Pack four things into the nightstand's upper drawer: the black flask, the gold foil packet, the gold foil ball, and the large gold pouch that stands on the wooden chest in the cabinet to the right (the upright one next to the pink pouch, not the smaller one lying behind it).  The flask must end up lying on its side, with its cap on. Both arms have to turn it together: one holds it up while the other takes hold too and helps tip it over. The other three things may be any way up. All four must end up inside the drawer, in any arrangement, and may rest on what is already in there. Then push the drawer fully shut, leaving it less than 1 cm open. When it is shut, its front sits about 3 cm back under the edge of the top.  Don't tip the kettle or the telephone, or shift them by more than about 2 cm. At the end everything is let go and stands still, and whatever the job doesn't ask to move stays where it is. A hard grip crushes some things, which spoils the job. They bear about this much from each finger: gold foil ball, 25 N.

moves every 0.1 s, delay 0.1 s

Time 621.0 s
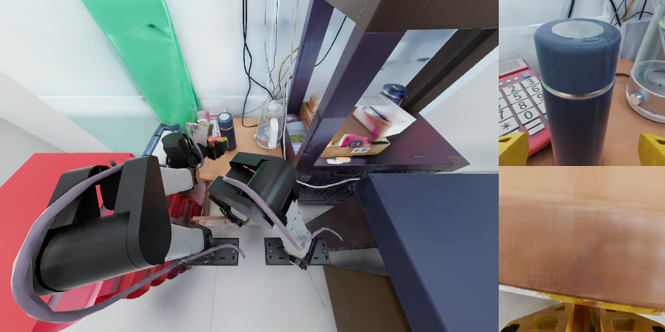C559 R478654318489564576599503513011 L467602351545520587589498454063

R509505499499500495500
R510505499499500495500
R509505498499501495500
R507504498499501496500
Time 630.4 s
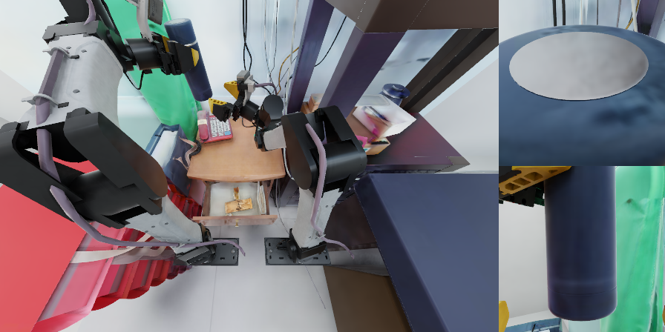C559 R472564361413469538539504592093 L459539370574518564566494425065

R481488506
R476481509504500501500
R475476511506501501500
R476476512506501501500
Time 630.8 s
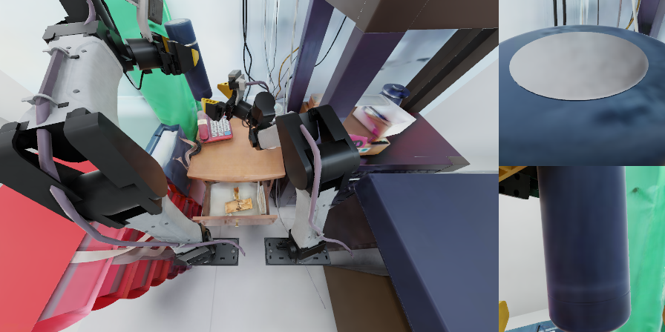C559 R465564363412471538538507592093 L459539370574518565566494425065

R477477512506502501500
R480479511506502501500
R484479509506502502500
R490482507506502502500
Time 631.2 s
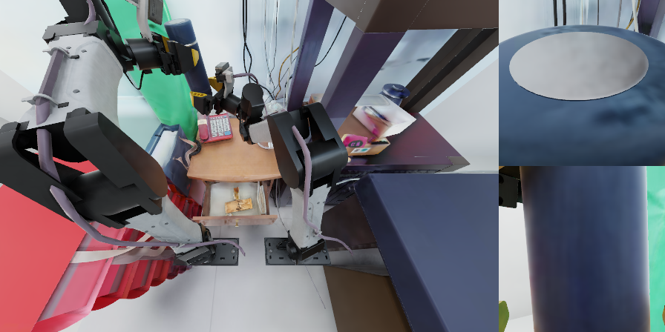C559 R457561366412471538538507592093 L459539370574518565566494425065

R494484506505501501500
R497486504504501501500
R498486502505501501500
R499486501505501501500
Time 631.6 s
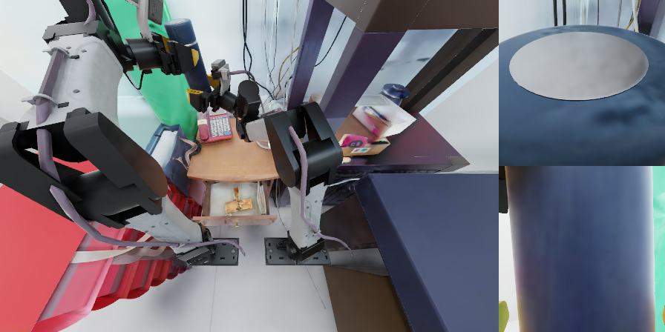C559 R455560367413471539539506592093 L459539370574518565566494425065

R499487501505500501500
R499487501505500501500
R499487501505500501500
R499489500504500501500
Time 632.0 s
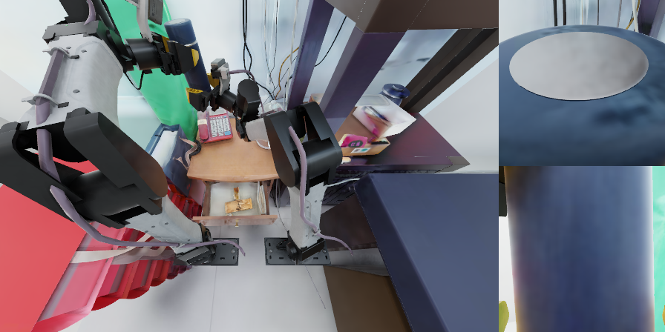C559 R455559368413470539539505592093 L459539370574518565566494425065

R499494500
R499497500
hold
hold
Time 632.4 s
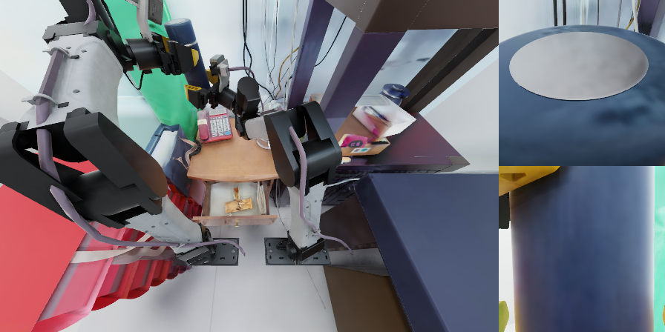C559 R454557368413469538539503592093 L459539370574518565566494425065

hold
R500499499500500500460
R501499499500500500460
R501499499500500500460
